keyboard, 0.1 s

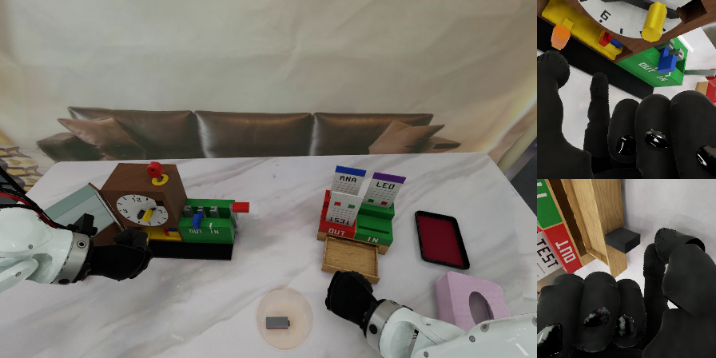R 172 598 219, 18 98 11, 54 0 -84, 0, tips 9 -154 174, 10 -154 165, -8 -135 90, 7 -131 85, 13 -128 73. L -303 506 307, -38 62 69, 90 41 13, 29, tips -27 139 182, -23 174 173, -19 137 89, -7 134 77, 6 123 69. Camera 617, -1 70 71, 100 1 0

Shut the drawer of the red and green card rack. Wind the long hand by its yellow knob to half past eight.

R> a2 r1 w1 L> d6 r9 w1 k1 e2 j2 z4
